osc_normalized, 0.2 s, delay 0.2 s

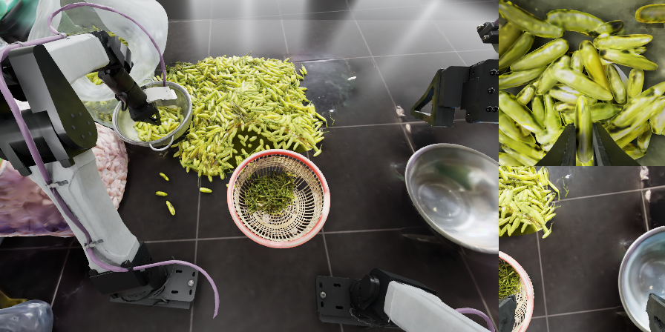R 272 -276 317, 48 1 -88, 0 -100 -1, 90. L 431 337 61, 4 -12 -99, -86 -50 2, 11. Camera 48 -2 562, 43 6 -90, 7 -100 -4

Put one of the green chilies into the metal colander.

[0.000, 0.000, 0.000, 0.000, 0.000, 0.000, -1.00, -0.002, -0.004, -0.007, 0.000, 0.000, 0.000, 0.81]
